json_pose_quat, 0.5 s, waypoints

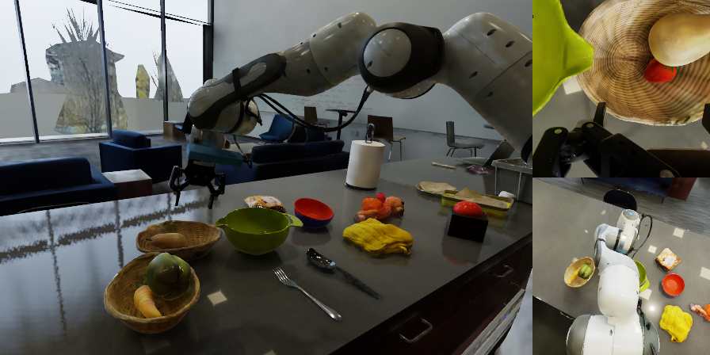R 728 260 122, 0 20 -98, 28 94 19, 87. Camera -24 608 446, 75 -60 -27, -61 -79 5
{"arm": {"position": [0.728, 0.260, 0.122], "rotation": [0.015, -0.138, -0.985, -0.101], "gripper": 0.087}}

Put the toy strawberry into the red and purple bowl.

{"arm": {"position": [0.732, 0.267, 0.126], "rotation": [0.031, -0.128, -0.984, -0.120], "gripper": 0.088}}
